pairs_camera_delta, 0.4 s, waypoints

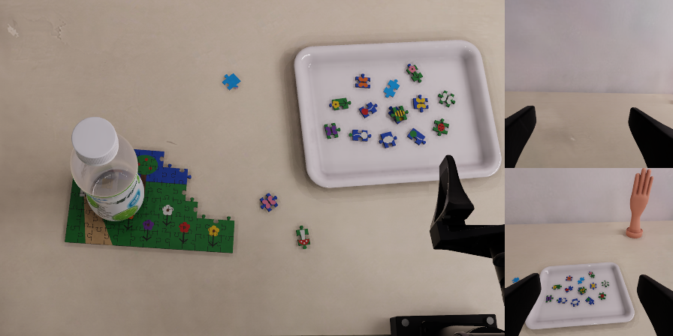R 244 4 675, -6 -84 55, 99 2 14, 100. L -324 -38 586, 19 -94 29, 98 18 -5, 100. Camera 836, 9 -27 -96

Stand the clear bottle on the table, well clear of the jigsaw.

R: position x=-36 y=-46 z=+3 rotation rx=-24.3 ry=-10.3 rz=-1.2 | L: position x=+71 y=+0 z=-1 rotation rx=-20.0 ry=-3.4 rz=+19.7
